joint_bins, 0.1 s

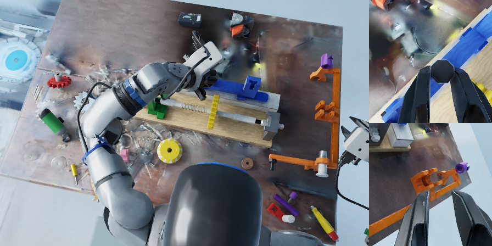R joints -3 -54 -32 -10 7 4 70, 287 -266 157, 72 46 -52, 69 -37 62, 23. L joints -77 51 -48 4 -77 64 -1, 367 43 113, 48 -51 -72, -73 -69 1, 18. Camera -1 41 859, 31 6 -95, 19 -98 0

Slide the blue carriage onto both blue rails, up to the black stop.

128 128 128 128 128 128 128 70 128 128 128 127 128 128 127 98
